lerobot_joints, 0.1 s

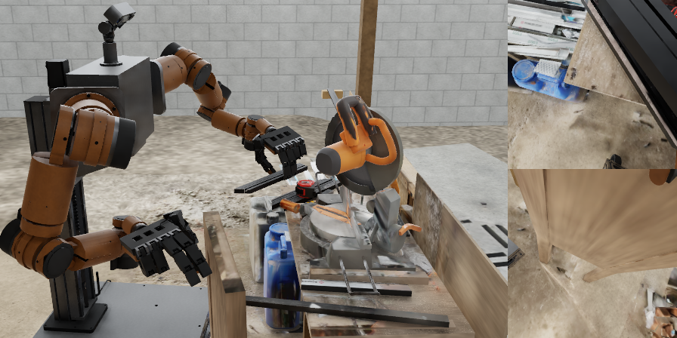R joints 75 -96 46 89 -105 -125 -67, 277 -551 166, 54 0 -84, 0 100 1, 150, tips -94 -46 167, -184 -207 115, -161 -231 111, -37 -90 43, -19 -109 35. L joints -68 -46 -98 107 -140 -29 -72, 446 324 110, 0 -1 -100, 92 -40 1, 37, tips -97 74 149, -105 126 146, -72 133 147, -36 90 43, -18 109 35. Camera 553 -1776 902, -9 93 -34, 99 10 0
{"right_j1.pos": 75.5, "right_j2.pos": -96.0, "right_j3.pos": 46.0, "right_j4.pos": 88.7, "right_j5.pos": -105.2, "right_j6.pos": -125.0, "right_j7.pos": -67.3, "right_grip.pos": 100, "right_thumb_x.pos": -93.9, "right_thumb_y.pos": -45.7, "right_thumb_z.pos": 167.1, "right_index_x.pos": -184.0, "right_index_y.pos": -206.7, "right_index_z.pos": 115.2, "right_middle_x.pos": -160.8, "right_middle_y.pos": -231.3, "right_middle_z.pos": 110.9, "right_ring_x.pos": -37.3, "right_ring_y.pos": -90.4, "right_ring_z.pos": 42.9, "right_little_x.pos": -19.1, "right_little_y.pos": -109.4, "right_little_z.pos": 34.8, "left_j1.pos": -67.8, "left_j2.pos": -45.7, "left_j3.pos": -98.3, "left_j4.pos": 106.9, "left_j5.pos": -140.4, "left_j6.pos": -28.6, "left_j7.pos": -72.4, "left_grip.pos": 25, "left_thumb_x.pos": -96.6, "left_thumb_y.pos": 74.4, "left_thumb_z.pos": 148.8, "left_index_x.pos": -105.3, "left_index_y.pos": 125.5, "left_index_z.pos": 146.3, "left_middle_x.pos": -71.8, "left_middle_y.pos": 132.5, "left_middle_z.pos": 147.2, "left_ring_x.pos": -36.3, "left_ring_y.pos": 90.3, "left_ring_z.pos": 43.3, "left_little_x.pos": -18.3, "left_little_y.pos": 109.1, "left_little_z.pos": 35.3}

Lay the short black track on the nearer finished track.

{"right_j1.pos": 75.5, "right_j2.pos": -96.0, "right_j3.pos": 46.0, "right_j4.pos": 88.7, "right_j5.pos": -105.2, "right_j6.pos": -125.0, "right_j7.pos": -67.3, "right_grip.pos": 100, "right_thumb_x.pos": -93.9, "right_thumb_y.pos": -45.7, "right_thumb_z.pos": 167.1, "right_index_x.pos": -183.4, "right_index_y.pos": -206.3, "right_index_z.pos": 115.8, "right_middle_x.pos": -160.8, "right_middle_y.pos": -231.2, "right_middle_z.pos": 110.9, "right_ring_x.pos": -37.6, "right_ring_y.pos": -90.6, "right_ring_z.pos": 42.3, "right_little_x.pos": -19.1, "right_little_y.pos": -109.4, "right_little_z.pos": 34.8, "left_j1.pos": -66.7, "left_j2.pos": -46.4, "left_j3.pos": -99.4, "left_j4.pos": 105.9, "left_j5.pos": -141.5, "left_j6.pos": -30.9, "left_j7.pos": -70.7, "left_grip.pos": 24, "left_thumb_x.pos": -96.7, "left_thumb_y.pos": 74.5, "left_thumb_z.pos": 148.7, "left_index_x.pos": -105.3, "left_index_y.pos": 125.7, "left_index_z.pos": 146.6, "left_middle_x.pos": -71.4, "left_middle_y.pos": 131.8, "left_middle_z.pos": 146.7, "left_ring_x.pos": -36.6, "left_ring_y.pos": 90.5, "left_ring_z.pos": 43.1, "left_little_x.pos": -18.3, "left_little_y.pos": 109.1, "left_little_z.pos": 35.6}
